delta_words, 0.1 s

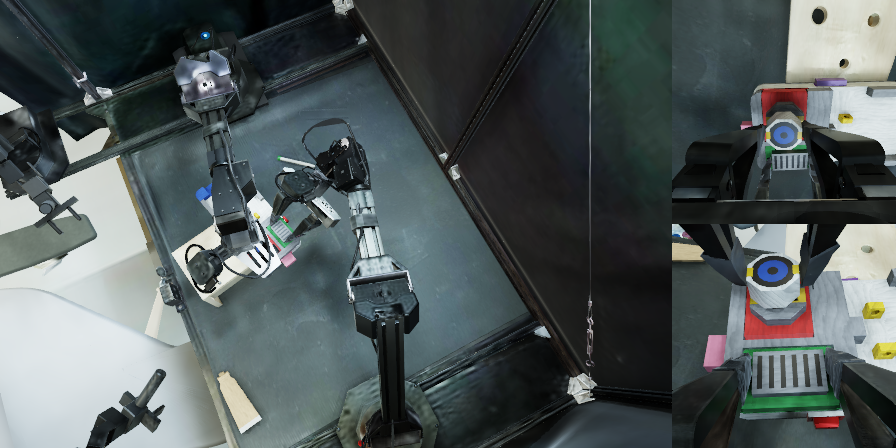R -112 863 258, -65 46 -60, -67 1 74, 43. L -150 845 214, -1 100 4, -66 -4 75, 32. Camera 1037, 0 95 30, 100 0 0

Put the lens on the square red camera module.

R right 2 down 1 away 1 tipaway 0 close 43 L left 1 up 7 away 1 tipnear 2 close 32
